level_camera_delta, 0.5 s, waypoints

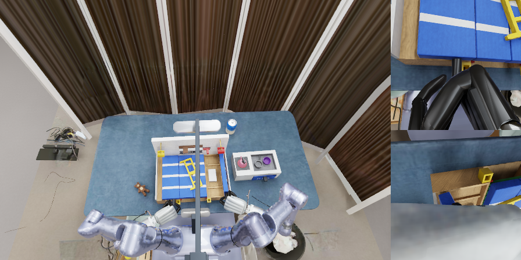R 174 1250 311, -26 84 48, -96 -26 -6, 18, tips -16 96 117, -32 113 143, -31 77 88, -46 80 76, -61 81 63. L -127 1278 278, 20 83 52, 96 -26 6, 30, tips 18 93 115, 42 120 139, 32 81 73, 48 82 65, 64 82 55. Camera 1389, 0 86 51, 100 0 0

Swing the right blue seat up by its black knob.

R508501501500500499482t500500500m500500500l500500500 L500500500500500500507t500500499i500500500m500500500
